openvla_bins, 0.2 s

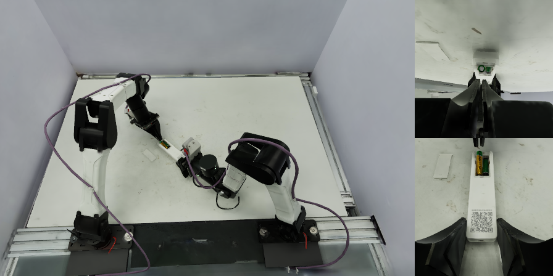R -98 84 963, -72 -42 56, 68 -61 41, 36. L -196 -3 982, 28 74 61, 67 -61 43, 5. Camera 867, 1 -55 -83

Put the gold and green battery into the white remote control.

128 128 128 128 128 128 0 128 130 132 128 128 127 12
